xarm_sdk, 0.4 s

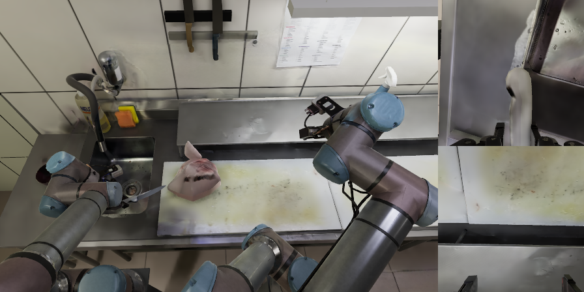R 372 -362 611, 48 0 -88, 0 100 -1, 88. L 311 326 282, -7 -42 -90, 96 20 -17, 28. Camera -94 -32 1242, 57 -2 -82, -3 -100 0
right.set_servo_cartesian([372.1, -361.5, 611.5, -179.5, 28.6, -179.5])
right.set_gripper_position(850)
left.set_servo_cartesian([311.2, 326.0, 282.0, -169.5, 23.0, 106.0])
left.set_gripper_position(272)

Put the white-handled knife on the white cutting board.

left.set_servo_cartesian([285.9, 295.2, 315.0, -167.6, 26.4, 94.9])
left.set_gripper_position(4)
